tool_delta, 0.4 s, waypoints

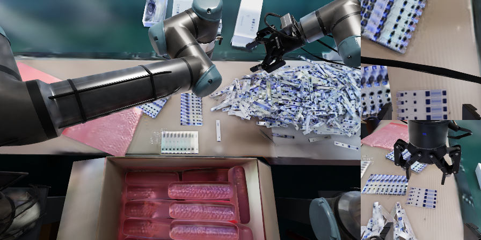R 233 606 433, -71 70 -4, -5 0 100, 88. L 63 690 428, 0 100 0, 15 0 99, 88. Camera 745, -1 94 33, 100 1 0

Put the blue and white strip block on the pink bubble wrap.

R500500500500500500500 L509497521500500497500
